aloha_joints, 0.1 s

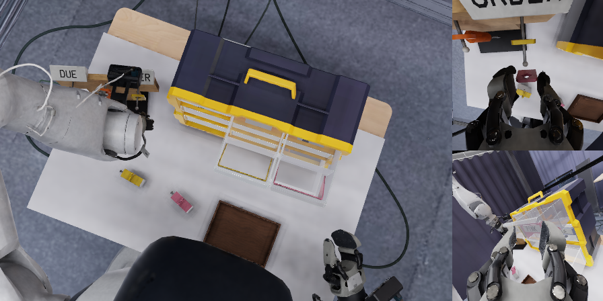R joints -121 -48 80 -98 -56 -43 -51, 272 -213 298, 72 59 36, 69 -55 -47, 37. L joints -24 -57 67 -110 -80 30 16, 372 277 170, 29 10 -95, 27 -96 -2, 31. Camera 204 -8 1376, 14 5 -99, 36 -93 0
[-0.423, -0.998, 1.167, -1.918, -1.389, 0.518, 0.277, 0.26, -2.118, -0.842, 1.398, -1.717, -0.984, -0.754, -0.891, 0.31]

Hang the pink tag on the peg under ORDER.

[-0.424, -0.999, 1.169, -1.909, -1.384, 0.513, 0.265, 0.00, -2.118, -0.842, 1.398, -1.717, -0.984, -0.754, -0.891, 0.31]
